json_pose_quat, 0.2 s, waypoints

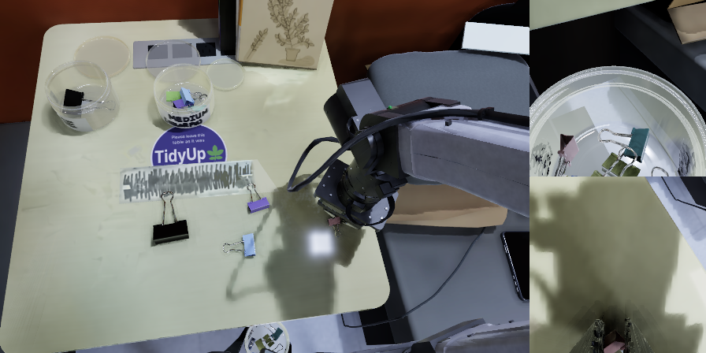R 236 -183 14, 1 0 -100, -63 -77 0, 14. L 70 -45 -87, 80 -46 -38, -50 -87 -1, 71. Camera 66 5 566, 41 -13 -90, -15 -99 7
{"right": {"position": [0.236, -0.183, 0.014], "rotation": [0.002, -0.942, 0.337, -0.002], "gripper": 0.014}, "left": {"position": [0.070, -0.045, -0.087], "rotation": [0.139, 0.802, -0.216, 0.539], "gripper": 0.071}}

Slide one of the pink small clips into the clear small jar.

{"right": {"position": [0.198, -0.158, 0.013], "rotation": [0.003, -0.936, 0.353, -0.003], "gripper": 0.013}, "left": {"rotation": [0.140, 0.802, -0.216, 0.539], "gripper": 0.065}}
